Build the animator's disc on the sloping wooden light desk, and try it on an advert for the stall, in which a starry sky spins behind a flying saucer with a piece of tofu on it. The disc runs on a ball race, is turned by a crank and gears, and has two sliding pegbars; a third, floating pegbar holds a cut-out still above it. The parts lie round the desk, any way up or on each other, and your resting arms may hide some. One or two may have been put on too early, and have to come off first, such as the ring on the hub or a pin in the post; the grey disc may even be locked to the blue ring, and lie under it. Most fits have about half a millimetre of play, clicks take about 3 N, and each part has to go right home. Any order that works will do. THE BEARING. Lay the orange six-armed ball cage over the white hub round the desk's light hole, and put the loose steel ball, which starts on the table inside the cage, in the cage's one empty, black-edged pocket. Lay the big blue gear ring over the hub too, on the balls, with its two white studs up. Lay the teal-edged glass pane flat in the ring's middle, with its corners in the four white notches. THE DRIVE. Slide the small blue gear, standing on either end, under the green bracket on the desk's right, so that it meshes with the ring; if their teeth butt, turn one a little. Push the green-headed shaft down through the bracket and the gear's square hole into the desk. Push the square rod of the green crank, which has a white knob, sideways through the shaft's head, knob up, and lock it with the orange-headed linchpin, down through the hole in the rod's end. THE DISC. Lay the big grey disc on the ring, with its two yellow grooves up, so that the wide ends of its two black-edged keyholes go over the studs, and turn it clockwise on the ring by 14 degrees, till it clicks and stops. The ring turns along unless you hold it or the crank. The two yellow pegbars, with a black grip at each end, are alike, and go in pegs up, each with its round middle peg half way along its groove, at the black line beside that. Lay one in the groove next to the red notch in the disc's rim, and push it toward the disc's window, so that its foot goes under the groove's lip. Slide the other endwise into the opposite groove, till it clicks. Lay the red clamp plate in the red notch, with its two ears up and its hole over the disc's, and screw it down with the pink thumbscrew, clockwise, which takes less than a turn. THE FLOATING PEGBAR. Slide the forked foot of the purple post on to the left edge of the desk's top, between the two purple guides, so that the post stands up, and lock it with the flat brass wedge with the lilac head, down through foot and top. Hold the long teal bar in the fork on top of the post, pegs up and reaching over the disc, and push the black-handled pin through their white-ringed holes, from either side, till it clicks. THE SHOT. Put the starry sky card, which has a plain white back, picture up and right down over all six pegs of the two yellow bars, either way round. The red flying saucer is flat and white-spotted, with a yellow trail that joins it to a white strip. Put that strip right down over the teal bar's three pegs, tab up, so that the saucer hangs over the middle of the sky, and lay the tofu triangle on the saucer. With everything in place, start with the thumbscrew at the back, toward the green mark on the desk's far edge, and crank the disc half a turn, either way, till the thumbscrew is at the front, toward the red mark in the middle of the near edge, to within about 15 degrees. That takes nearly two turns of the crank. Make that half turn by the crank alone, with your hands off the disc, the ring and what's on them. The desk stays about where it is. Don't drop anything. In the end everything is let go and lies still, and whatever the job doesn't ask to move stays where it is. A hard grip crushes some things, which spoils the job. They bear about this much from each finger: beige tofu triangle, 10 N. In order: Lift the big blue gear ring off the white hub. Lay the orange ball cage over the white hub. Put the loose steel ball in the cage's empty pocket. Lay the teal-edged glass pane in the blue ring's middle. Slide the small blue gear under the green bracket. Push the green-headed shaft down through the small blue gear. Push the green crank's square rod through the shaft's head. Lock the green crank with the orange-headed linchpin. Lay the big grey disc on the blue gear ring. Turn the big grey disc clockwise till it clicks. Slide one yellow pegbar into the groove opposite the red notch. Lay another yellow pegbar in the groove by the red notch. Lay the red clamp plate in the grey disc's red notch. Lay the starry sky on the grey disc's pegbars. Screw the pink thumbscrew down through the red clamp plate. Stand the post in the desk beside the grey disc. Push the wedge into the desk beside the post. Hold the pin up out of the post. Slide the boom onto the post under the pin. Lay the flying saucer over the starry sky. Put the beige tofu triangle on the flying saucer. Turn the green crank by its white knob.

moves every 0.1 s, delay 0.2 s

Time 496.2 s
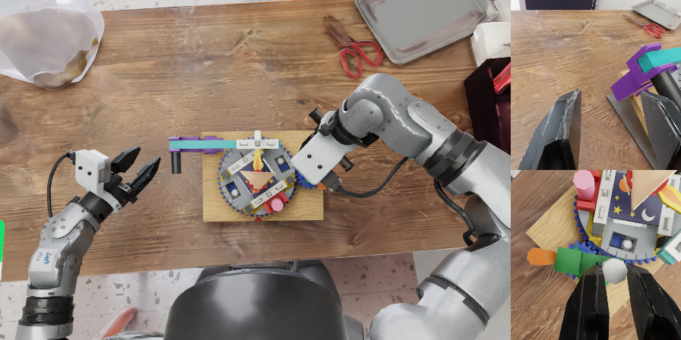C576 R523646290461591487430479568017e574598262 L457651296553531579585476453043e433630213

R497504478
R500503483
R502503486
R503501489
